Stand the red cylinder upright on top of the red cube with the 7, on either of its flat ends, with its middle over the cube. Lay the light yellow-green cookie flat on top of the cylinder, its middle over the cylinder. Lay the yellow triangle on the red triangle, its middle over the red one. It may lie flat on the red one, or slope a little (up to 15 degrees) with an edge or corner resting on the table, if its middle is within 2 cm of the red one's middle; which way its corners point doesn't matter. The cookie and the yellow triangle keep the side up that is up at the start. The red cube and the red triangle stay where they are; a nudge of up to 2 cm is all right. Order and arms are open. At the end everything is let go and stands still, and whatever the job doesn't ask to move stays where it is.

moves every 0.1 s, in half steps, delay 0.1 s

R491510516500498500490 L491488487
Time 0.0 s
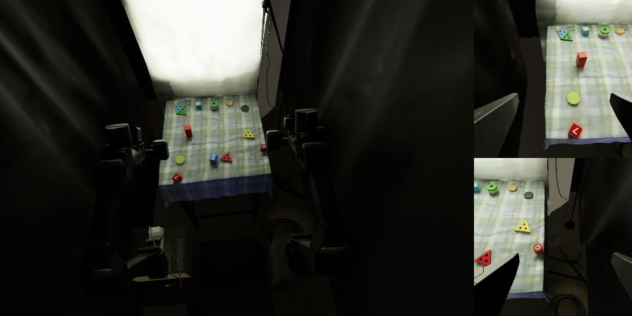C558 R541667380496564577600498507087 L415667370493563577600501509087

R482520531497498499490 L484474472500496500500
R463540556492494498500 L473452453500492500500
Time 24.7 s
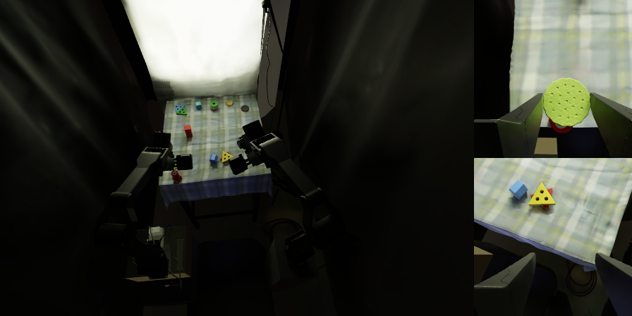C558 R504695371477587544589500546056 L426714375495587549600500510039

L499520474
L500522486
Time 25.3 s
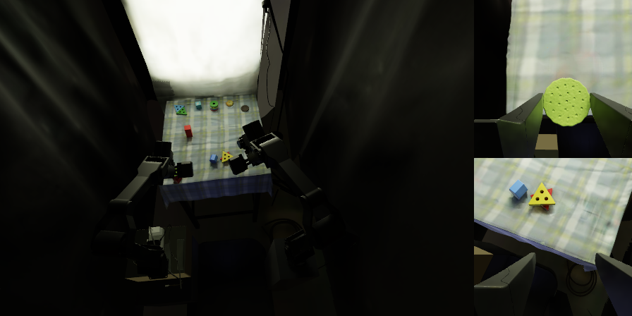C558 R504695371477587544589500546056 L426719372495587549600500510039

hold
hold
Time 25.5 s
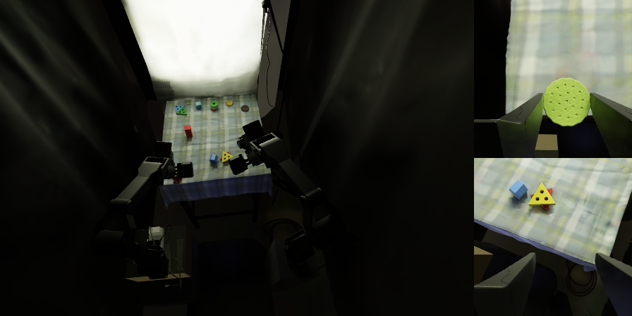C558 R504695371477587544589500546056 L426719372495587549600500510039

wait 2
L500500500500500500528
L500500500500500500528
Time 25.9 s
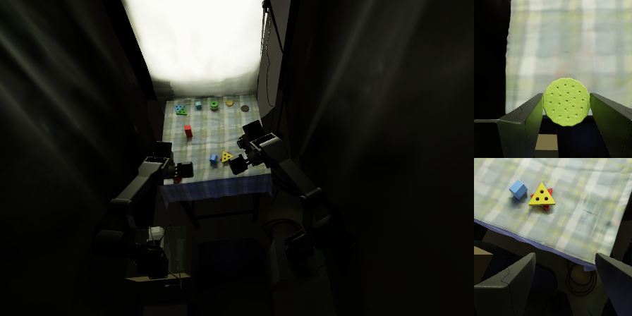C558 R504695371477587544589500546056 L426719372495587549600500510040

L500480500500500500527
L501462497500500500506
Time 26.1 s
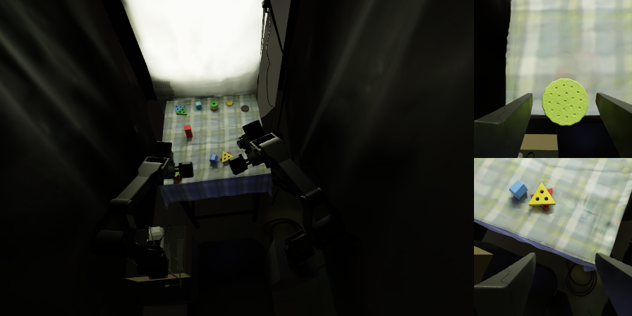C558 R504695371477587544589500546056 L426719372495587549600500510069

L501430480
L504410459
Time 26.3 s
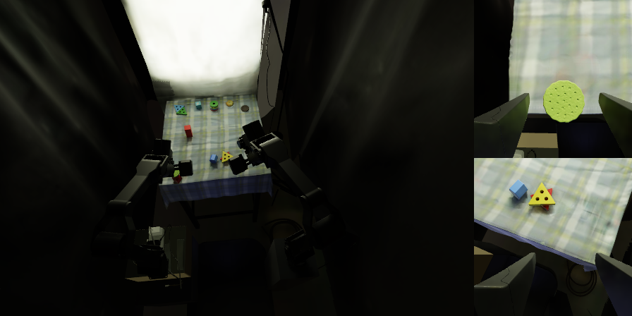C558 R504695371477587544589500546056 L426712371495587549600500510065

L506418441
L506434433
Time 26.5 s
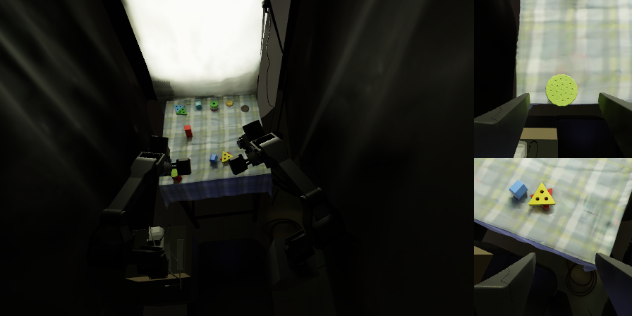C558 R504695371477587544589500546056 L426705367495587550600500510065

L505460446
L504472463
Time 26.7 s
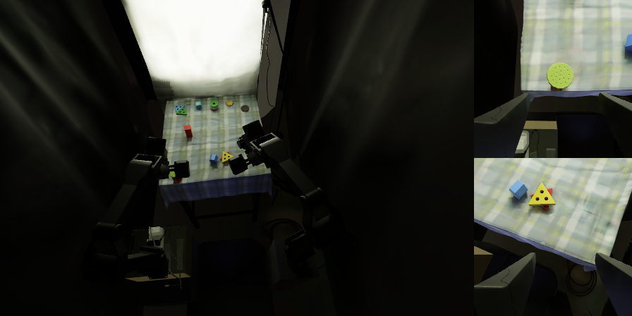C558 R504695371477587544589500546056 L427698359495587550600500510065

L503488483
L500494493
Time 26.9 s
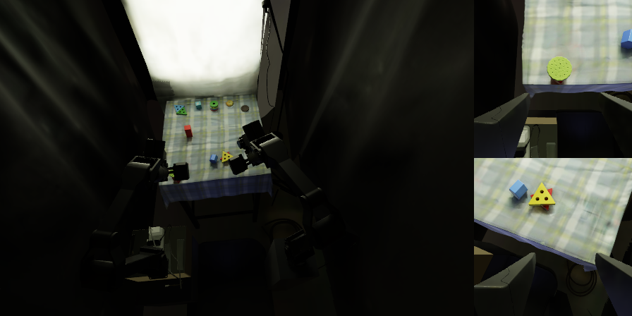C558 R504695371477587544589500546056 L427697357495587550600500510065

hold
hold
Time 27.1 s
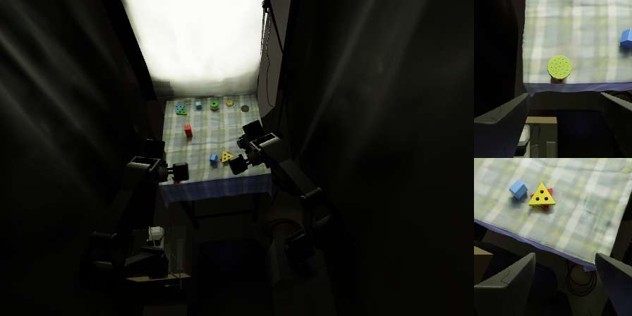C558 R504695371477587544589500546056 L427697357495587550600500510065

hold
hold
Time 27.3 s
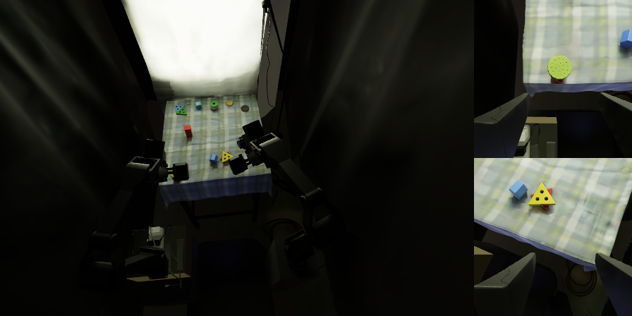C558 R504695371477587544589500546056 L427697357495587550600500510065

hold
hold
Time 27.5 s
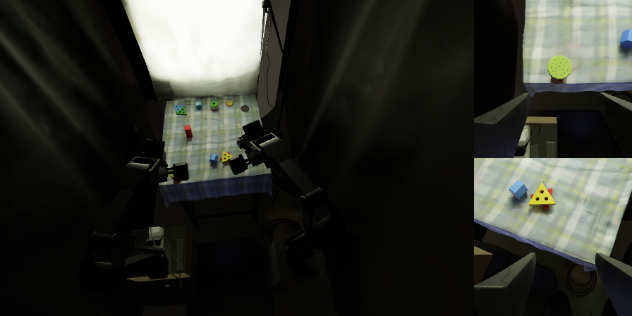C558 R504695371477587544589500546056 L427697357495587550600500510065

hold
hold
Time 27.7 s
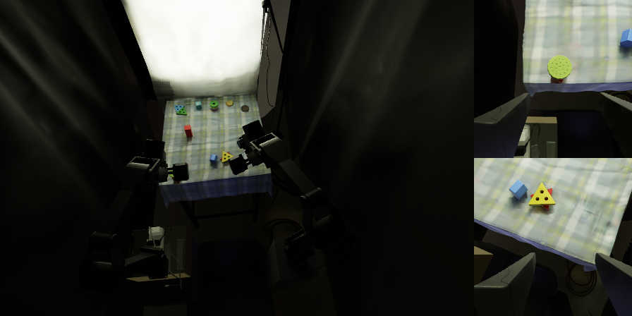C558 R504695371477587544589500546056 L427697357495587550600500510065

hold
hold
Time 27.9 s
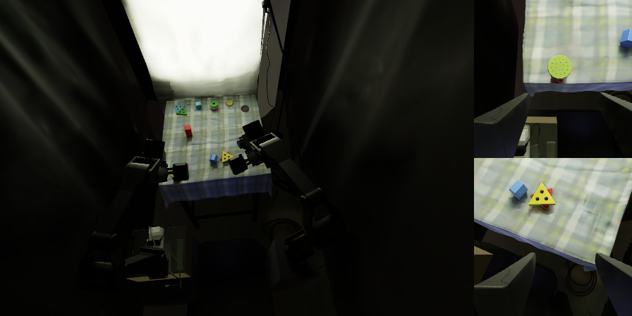C558 R504695371477587544589500546056 L427697357495587550600500510065

hold
hold
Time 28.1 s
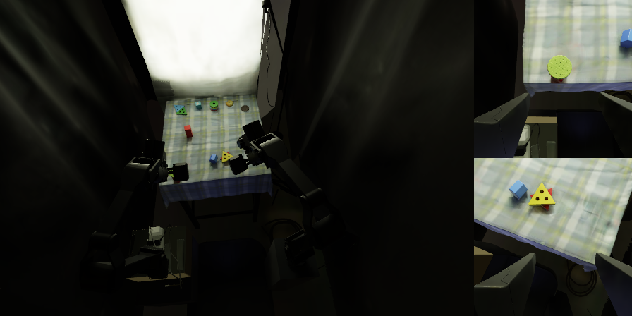C558 R504695371477587544589500546056 L427697357495587550600500510065

done
